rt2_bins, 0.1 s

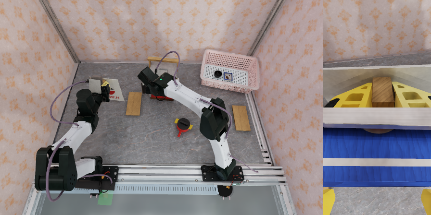R 395 -6 177, 61 -11 -79, -12 -99 4, 93. L 386 281 230, 98 -13 -15, -13 -99 0, 18. Camera -165 -1 939, 50 -1 -86, 0 -100 1

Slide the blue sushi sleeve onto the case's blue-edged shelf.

0 131 129 131 129 117 126 0 128 128 128 128 128 128 255
